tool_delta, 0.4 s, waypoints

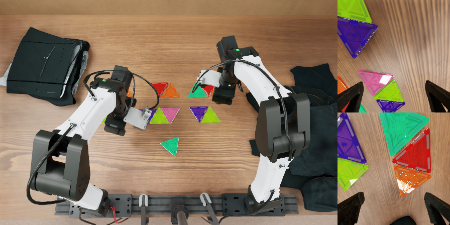R 192 843 365, -3 100 2, 22 -1 97, 85. L -156 839 253, 0 100 -3, -28 -3 -96, 85. Camera 899, 0 95 32, 100 0 0

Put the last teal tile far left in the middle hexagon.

R425631499499508533501 L664513508503498538501
